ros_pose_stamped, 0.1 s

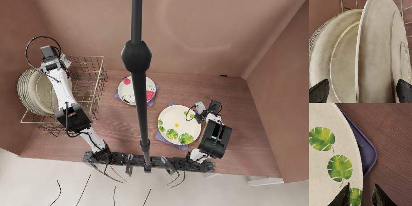R 328 -322 60, 53 10 -84, 46 -87 18, 21. L 351 558 339, 32 63 -70, -6 -73 -68, 72. Camera -180 -30 964, 54 2 -84, 8 -100 2
right_pose: {position: {x: 0.3282, y: -0.3224, z: 0.0600}, orientation: {x: 0.925, y: 0.256, z: 0.280, w: 0.021}}
right_gripper: {position: 0.0207}
left_pose: {position: {x: 0.3513, y: 0.5581, z: 0.3390}, orientation: {x: -0.918, y: 0.087, z: -0.143, w: 0.359}}
left_gripper: {position: 0.0716}

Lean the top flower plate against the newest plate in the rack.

right_pose: {position: {x: 0.3282, y: -0.3223, z: 0.0600}, orientation: {x: 0.925, y: 0.256, z: 0.280, w: 0.021}}
right_gripper: {position: 0.0198}
left_pose: {position: {x: 0.3467, y: 0.5882, z: 0.3406}, orientation: {x: -0.897, y: 0.139, z: -0.122, w: 0.403}}
left_gripper: {position: 0.0822}
